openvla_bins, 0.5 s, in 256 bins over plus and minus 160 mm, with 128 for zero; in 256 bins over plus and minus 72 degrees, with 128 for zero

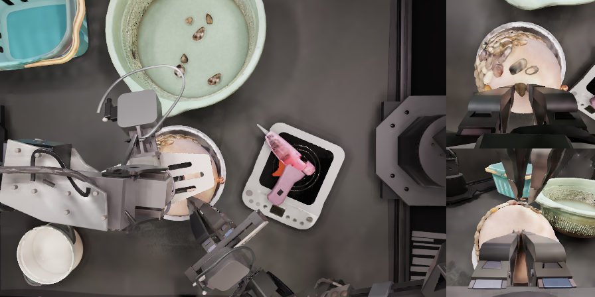R -51 86 562, -64 -73 25, 73 -68 -8, 2. L -87 41 528, 0 -7 100, 98 -18 -1, 13. Camera 689, -8 3 -100

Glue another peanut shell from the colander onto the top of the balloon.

128 128 129 128 128 128 6 127 128 138 128 128 128 28
